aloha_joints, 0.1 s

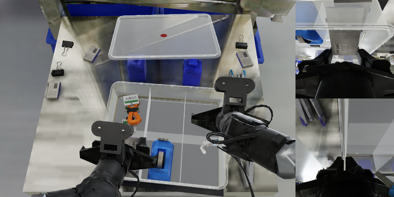R joints 39 90 -47 -43 35 76, 316 -153 66, 56 -4 -83, 8 100 0, 3. L joints -67 86 -38 68 41 -112, 245 76 76, 73 -10 -68, 11 99 -3, 55. Camera 7 -14 705, 49 6 -87, 4 -100 -5
[-1.169, 1.499, -0.672, 1.185, 0.721, -1.961, 0.73, 0.684, 1.569, -0.829, -0.755, 0.616, 1.332, 0.04]

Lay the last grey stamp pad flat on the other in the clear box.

[-1.170, 1.492, -0.665, 1.169, 0.770, -1.957, 0.55, 0.684, 1.569, -0.829, -0.755, 0.616, 1.332, 0.00]
